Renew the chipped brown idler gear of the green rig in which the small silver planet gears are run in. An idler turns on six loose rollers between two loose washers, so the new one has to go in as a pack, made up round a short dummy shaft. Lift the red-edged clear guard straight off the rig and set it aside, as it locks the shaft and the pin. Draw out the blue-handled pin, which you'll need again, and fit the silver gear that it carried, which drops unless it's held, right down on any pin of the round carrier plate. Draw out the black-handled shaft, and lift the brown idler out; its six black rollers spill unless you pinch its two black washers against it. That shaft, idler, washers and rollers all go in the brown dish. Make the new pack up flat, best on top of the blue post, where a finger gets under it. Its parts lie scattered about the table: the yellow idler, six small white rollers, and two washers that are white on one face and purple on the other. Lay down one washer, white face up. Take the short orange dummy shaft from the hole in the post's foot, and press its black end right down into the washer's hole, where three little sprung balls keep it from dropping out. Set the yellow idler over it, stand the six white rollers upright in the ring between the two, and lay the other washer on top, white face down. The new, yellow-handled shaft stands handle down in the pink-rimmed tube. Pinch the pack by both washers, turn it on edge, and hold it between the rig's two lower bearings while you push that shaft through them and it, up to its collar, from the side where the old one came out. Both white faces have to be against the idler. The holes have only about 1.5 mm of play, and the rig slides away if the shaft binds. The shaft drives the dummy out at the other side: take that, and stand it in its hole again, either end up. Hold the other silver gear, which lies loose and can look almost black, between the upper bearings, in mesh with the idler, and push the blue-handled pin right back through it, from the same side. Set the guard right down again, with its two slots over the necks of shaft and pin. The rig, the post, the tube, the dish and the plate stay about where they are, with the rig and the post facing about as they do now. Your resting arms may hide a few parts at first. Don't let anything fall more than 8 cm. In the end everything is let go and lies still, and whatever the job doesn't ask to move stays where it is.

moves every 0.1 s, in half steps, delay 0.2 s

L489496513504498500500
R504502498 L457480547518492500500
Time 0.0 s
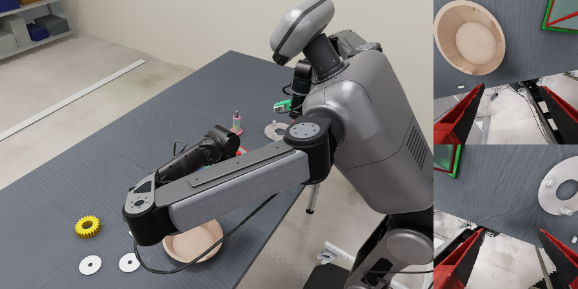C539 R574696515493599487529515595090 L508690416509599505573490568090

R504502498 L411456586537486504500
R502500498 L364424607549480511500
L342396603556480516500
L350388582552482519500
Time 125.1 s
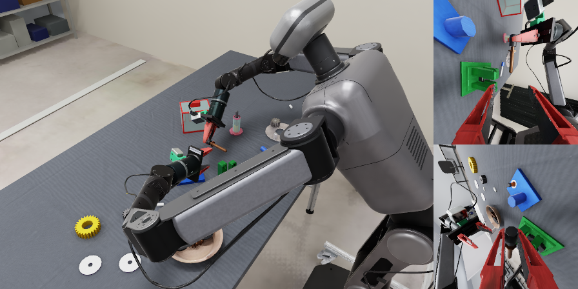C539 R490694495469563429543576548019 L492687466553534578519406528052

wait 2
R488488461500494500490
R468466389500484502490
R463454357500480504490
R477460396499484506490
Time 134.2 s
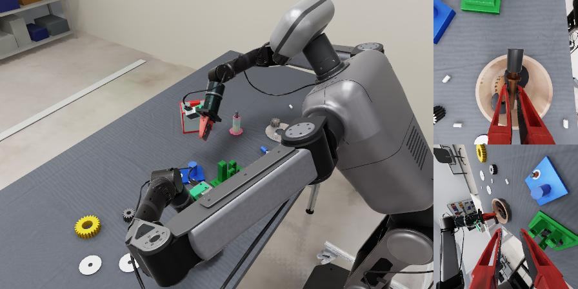C539 R488682485474563427539576552031 L482709413522596520560503420011

L484512439479566534490
L488506459486540522490
L498504484495516509490
L501502494
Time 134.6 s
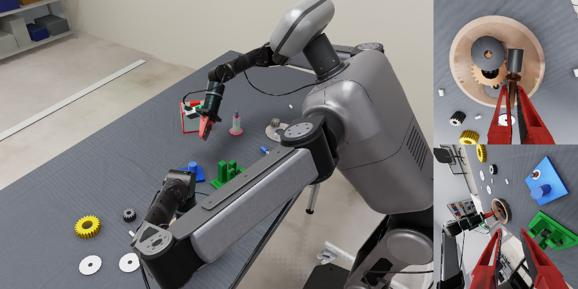C539 R488682485474563427539576552031 L478712401503600502521501402011

L504502496
L502502496
L502502496
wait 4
L500512500
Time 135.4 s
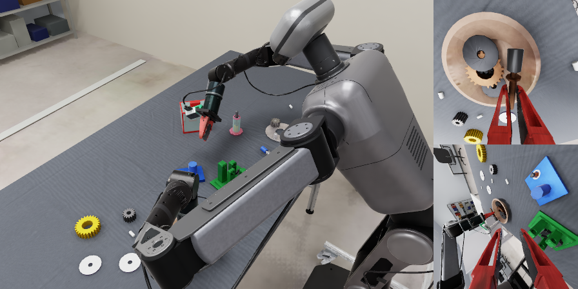C539 R488682485474563427539576552031 L478712400501600501517501401011

L500524498
L502530498
L504532500
L506534501
L506534501500500498490
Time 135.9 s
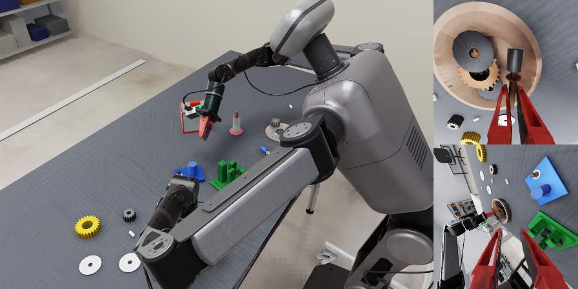C539 R488682485474563427539576552031 L478716399500600500517500402011

L506524503
L504514504
L503506506
L500502504
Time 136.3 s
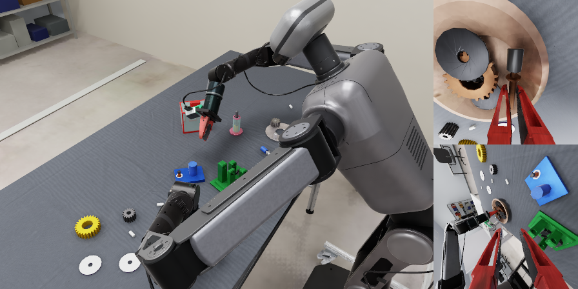C539 R488682485474563427539576552031 L479721398500600499517499402011

L501502506500500498514
L500502504500500498512
L501500506500500500510
L500500502
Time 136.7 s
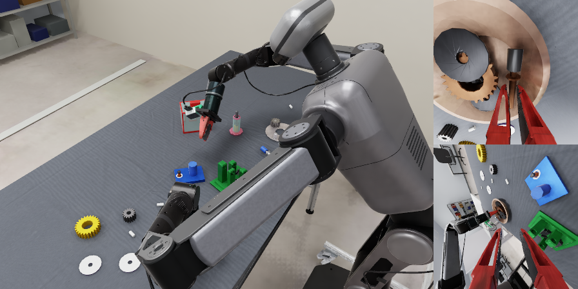C539 R488682485474563427539576552031 L479721398501600499517499402017

hold
hold
L500488502
L500476502
